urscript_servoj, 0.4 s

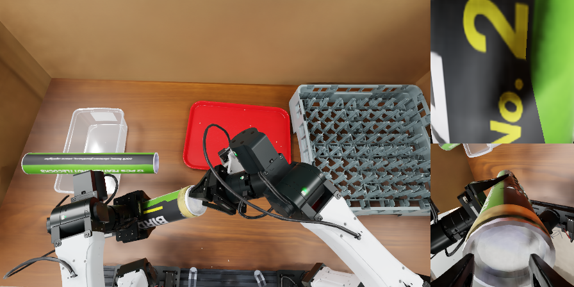R joints 45 88 99 -64 -36 70, 187 83 346, -9 76 -64, -25 -64 -73, 42. L joints 21 60 60 -86 27 -83, 166 225 208, 20 -42 -88, 97 23 11, 68. Camera 75 54 891, 41 0 -91, 3 -100 1
servoj([0.7822, 1.5405, 1.7347, -1.1114, -0.6300, 1.2148]) # right
rq_move(139) # right
servoj([0.3583, 1.0521, 1.0485, -1.5074, 0.4770, -1.4482]) # left
rq_move(68) # left

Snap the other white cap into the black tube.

servoj([0.8057, 1.5413, 1.6591, -1.0630, -0.6118, 1.2342]) # right
rq_move(141) # right
servoj([0.3567, 1.0505, 1.0489, -1.5075, 0.4850, -1.4450]) # left
rq_move(180) # left
